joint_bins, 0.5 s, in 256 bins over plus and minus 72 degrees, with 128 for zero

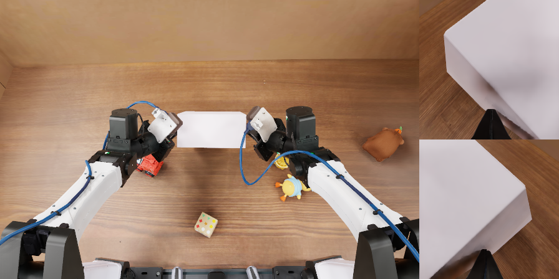R joints 11 86 47 -2 -28 -29, 377 -95 152, 57 58 -58, 76 -64 10, 0. L joints -8 87 47 -4 29 32, 379 117 146, 57 -57 -60, -75 -66 -9, 0. Camera 29 6 850, 43 1 -91, -1 -100 -2

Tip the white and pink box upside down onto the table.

132 119 98 151 132 133 0 126 119 98 150 125 125 0
